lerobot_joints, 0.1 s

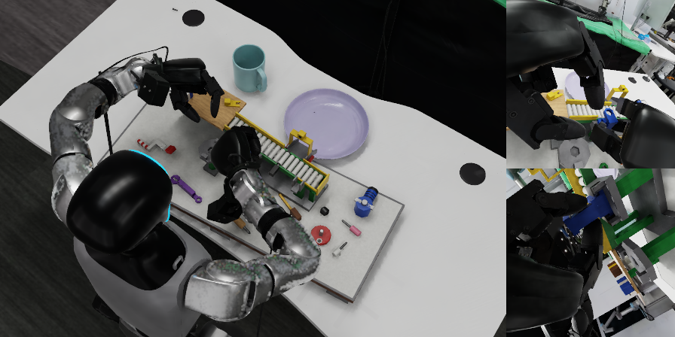R joints -54 -26 78 10 -80 15 -3, 350 42 136, 72 -6 -69, 10 100 1, 15, tips -9 74 129, -7 98 127, -48 45 62. L joints -60 57 -74 44 -40 -46 -21, 331 130 224, -24 -57 -79, -65 69 -31, 25, tips 5 -73 130, 6 -102 130, -40 -46 63. Camera -286 -384 1383, 42 27 -86, 55 -84 0
{"right_j1.pos": -53.8, "right_j2.pos": -26.1, "right_j3.pos": 78.4, "right_j4.pos": 10.1, "right_j5.pos": -79.6, "right_j6.pos": 15.2, "right_j7.pos": -2.6, "right_grip.pos": 14, "right_thumb_x.pos": -8.6, "right_thumb_y.pos": 73.7, "right_thumb_z.pos": 129.3, "right_index_x.pos": -6.6, "right_index_y.pos": 98.0, "right_index_z.pos": 127.5, "right_middle_x.pos": -47.7, "right_middle_y.pos": 45.3, "right_middle_z.pos": 62.4, "left_j1.pos": -59.9, "left_j2.pos": 57.2, "left_j3.pos": -74.4, "left_j4.pos": 44.3, "left_j5.pos": -39.6, "left_j6.pos": -46.3, "left_j7.pos": -20.5, "left_grip.pos": 25, "left_thumb_x.pos": 5.4, "left_thumb_y.pos": -73.2, "left_thumb_z.pos": 130.2, "left_index_x.pos": 6.4, "left_index_y.pos": -101.7, "left_index_z.pos": 129.8, "left_middle_x.pos": -40.0, "left_middle_y.pos": -46.1, "left_middle_z.pos": 63.0}

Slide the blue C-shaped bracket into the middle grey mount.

{"right_j1.pos": -53.5, "right_j2.pos": -26.5, "right_j3.pos": 78.5, "right_j4.pos": 8.9, "right_j5.pos": -80.1, "right_j6.pos": 15.7, "right_j7.pos": -1.4, "right_grip.pos": 26, "right_thumb_x.pos": -8.9, "right_thumb_y.pos": 71.1, "right_thumb_z.pos": 130.0, "right_index_x.pos": -6.7, "right_index_y.pos": 98.5, "right_index_z.pos": 127.7, "right_middle_x.pos": -47.7, "right_middle_y.pos": 45.3, "right_middle_z.pos": 62.4, "left_j1.pos": -59.9, "left_j2.pos": 57.2, "left_j3.pos": -74.4, "left_j4.pos": 44.3, "left_j5.pos": -39.6, "left_j6.pos": -46.3, "left_j7.pos": -20.5, "left_grip.pos": 22, "left_thumb_x.pos": 5.4, "left_thumb_y.pos": -72.8, "left_thumb_z.pos": 130.4, "left_index_x.pos": 6.4, "left_index_y.pos": -101.9, "left_index_z.pos": 129.8, "left_middle_x.pos": -40.0, "left_middle_y.pos": -46.1, "left_middle_z.pos": 63.0}
